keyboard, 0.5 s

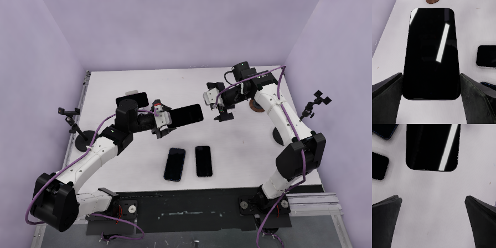R 95 720 514, -75 66 5, -30 -41 86, 86. L -61 737 471, 89 25 38, 26 41 -88, 71. Camera 963, -1 85 52, 100 1 0

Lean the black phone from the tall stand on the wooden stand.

R> a11 f5 s2 L> x41
